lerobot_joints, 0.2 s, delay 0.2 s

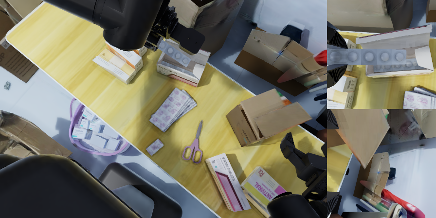R joints -2 -8 -14 -133 34 71 64, 477 -326 135, 77 24 -59, 29 -96 0, 94. L joints -114 34 -115 -114 45 76 -35, 497 188 164, 27 17 -95, -96 -2 -27, 27. Camera 177 -41 756, 23 15 -96, 54 -84 0
{"right_j1.pos": -2.2, "right_j2.pos": -8.4, "right_j3.pos": -14.2, "right_j4.pos": -133.2, "right_j5.pos": 34.0, "right_j6.pos": 70.7, "right_j7.pos": 64.3, "right_grip.pos": 100, "left_j1.pos": -114.1, "left_j2.pos": 34.2, "left_j3.pos": -114.6, "left_j4.pos": -113.6, "left_j5.pos": 45.0, "left_j6.pos": 75.8, "left_j7.pos": -35.3, "left_grip.pos": 28}

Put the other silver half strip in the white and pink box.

{"right_j1.pos": -2.2, "right_j2.pos": -8.4, "right_j3.pos": -14.2, "right_j4.pos": -133.2, "right_j5.pos": 34.0, "right_j6.pos": 70.7, "right_j7.pos": 64.3, "right_grip.pos": 100, "left_j1.pos": -105.9, "left_j2.pos": 29.2, "left_j3.pos": -111.9, "left_j4.pos": -108.7, "left_j5.pos": 45.4, "left_j6.pos": 77.9, "left_j7.pos": -29.6, "left_grip.pos": 17}
